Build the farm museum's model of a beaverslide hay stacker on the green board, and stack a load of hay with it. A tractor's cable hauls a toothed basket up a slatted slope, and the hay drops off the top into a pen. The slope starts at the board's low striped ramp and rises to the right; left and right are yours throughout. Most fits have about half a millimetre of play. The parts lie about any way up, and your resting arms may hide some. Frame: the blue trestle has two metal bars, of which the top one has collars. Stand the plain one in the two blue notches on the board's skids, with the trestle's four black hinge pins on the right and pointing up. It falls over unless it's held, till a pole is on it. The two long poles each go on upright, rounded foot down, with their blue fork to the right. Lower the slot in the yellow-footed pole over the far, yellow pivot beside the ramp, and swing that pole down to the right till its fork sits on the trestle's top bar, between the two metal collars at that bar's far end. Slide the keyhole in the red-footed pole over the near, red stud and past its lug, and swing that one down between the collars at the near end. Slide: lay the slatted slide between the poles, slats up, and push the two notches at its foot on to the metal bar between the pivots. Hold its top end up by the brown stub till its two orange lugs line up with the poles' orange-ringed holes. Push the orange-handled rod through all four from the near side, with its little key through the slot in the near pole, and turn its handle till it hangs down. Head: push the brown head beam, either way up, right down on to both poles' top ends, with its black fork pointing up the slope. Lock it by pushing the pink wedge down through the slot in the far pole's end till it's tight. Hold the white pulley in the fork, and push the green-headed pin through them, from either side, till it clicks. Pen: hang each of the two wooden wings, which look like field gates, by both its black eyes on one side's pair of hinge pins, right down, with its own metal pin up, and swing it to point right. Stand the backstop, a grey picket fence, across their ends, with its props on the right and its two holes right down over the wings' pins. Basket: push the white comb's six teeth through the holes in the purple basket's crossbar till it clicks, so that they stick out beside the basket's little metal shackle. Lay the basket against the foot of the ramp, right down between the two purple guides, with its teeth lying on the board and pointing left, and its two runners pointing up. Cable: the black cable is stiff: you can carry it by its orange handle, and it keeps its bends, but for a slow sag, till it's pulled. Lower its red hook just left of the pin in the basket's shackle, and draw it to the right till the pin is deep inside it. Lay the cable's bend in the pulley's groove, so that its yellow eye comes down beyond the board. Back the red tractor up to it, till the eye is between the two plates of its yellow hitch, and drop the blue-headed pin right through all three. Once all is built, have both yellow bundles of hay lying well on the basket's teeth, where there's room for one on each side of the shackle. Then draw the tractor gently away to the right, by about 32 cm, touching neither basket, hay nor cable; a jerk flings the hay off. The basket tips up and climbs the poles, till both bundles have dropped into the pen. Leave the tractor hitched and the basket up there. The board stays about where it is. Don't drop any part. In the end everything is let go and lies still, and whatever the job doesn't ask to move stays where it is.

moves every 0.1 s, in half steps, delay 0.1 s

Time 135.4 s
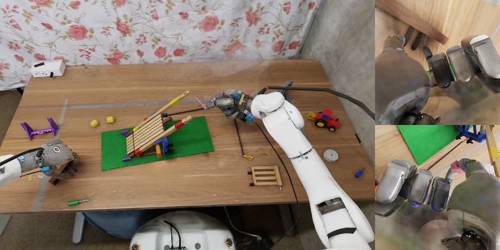C556 R518682396415553495467440427011e590654284 L389716348472595513541500591038e375629242

L498514504
L500514502e508518503
L500512500e508516503
L498510502500500498494
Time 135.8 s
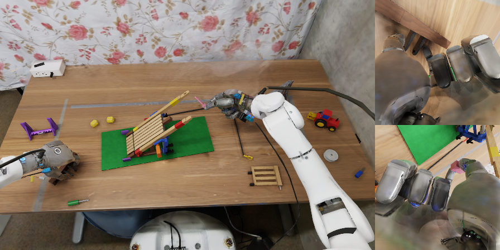C556 R518682396415553495467440427011e590654284 L389719348472595512541500591038e375631243

L494508506500500500494
L498508502500500500466
L502504500500500500469
L502502498500500500480
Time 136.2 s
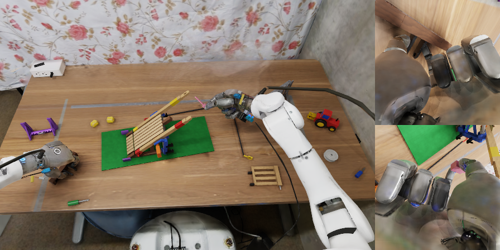C556 R518682396415553495467440427011e590654284 L388720349472595513541500591023e376631243

L502502500500500500480
L502502500500500500480
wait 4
L502482498
L500462498
L504436504
L505422508502498498490
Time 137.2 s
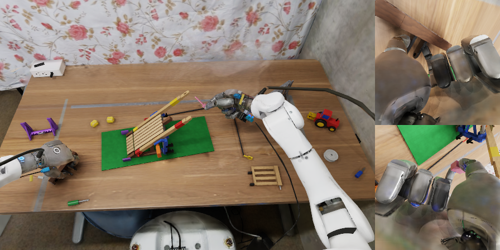C556 R518682396415553495467440427011e590654284 L389714349472595512540501591023e375629242

L533406516502496494490
L553394523501492492490
L572388531503490490490e502504500
L576390533503490490490e504508506
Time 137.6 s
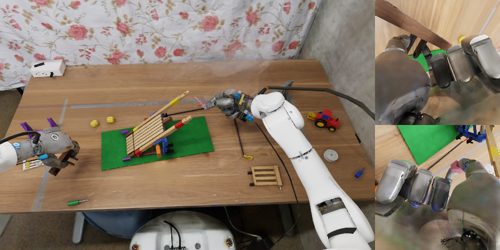C556 R518682396415553495467440427011e590654284 L398695352477597509535499594023e374626241

L588392536503490486490
L590392540503490488490
L596402536501490488490
L600406534501488486490
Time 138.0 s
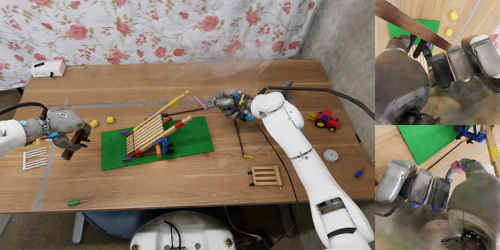C556 R518682396415553495467440427011e590654284 L416676359486599507526496596023e374628245

L604412537501488484490e509516545
L610416537503488484490e514520555
L616424538501488482490
L622428536501488482490
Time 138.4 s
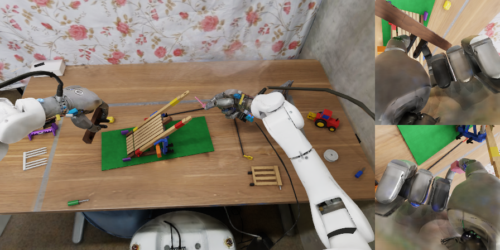C556 R518682396415553495467440427011e590654284 L436660366497600507515494599023e377631256

L626440538501488482490
L630446538501488482490
L632462539499486480490
L634470539499486480490
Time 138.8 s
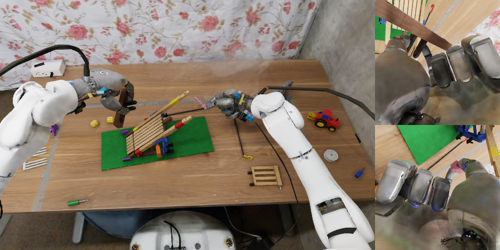C556 R518682396415553495467440427011e590654284 L460650375509599507502492600023e387638272

L638488537499486480490
L638498537499486480490e581520577
L636518535497486480490e586520568
L630526538497486482490
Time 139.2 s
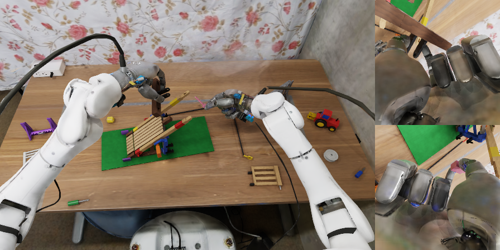C556 R518682396415553495467440427011e590654284 L486648384523597510489493599023e403644286

L616540532495488484490
L600544530497488486490
L573548525499490490490
L557548518499492492490
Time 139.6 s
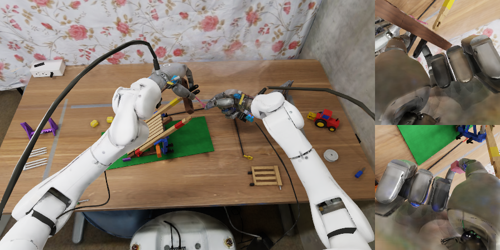C556 R518682396415553495467440427011e590654284 L507655389532594511481495598023e419649292

L531540512496494496490
L522530507
L507514508
L500506504
